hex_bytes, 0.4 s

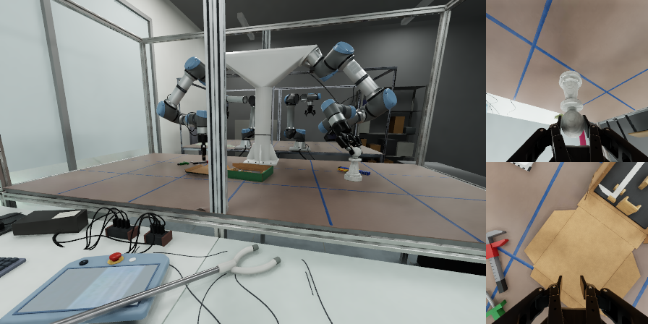R -270 260 1412, 0 100 1, 24 1 -97, 40. L 536 150 974, 24 74 -62, 93 0 36, 49. Camera 341, 0 20 98, 100 0 0

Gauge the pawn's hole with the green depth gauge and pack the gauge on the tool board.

5082A08827F280047A8C0800800800800800800E70
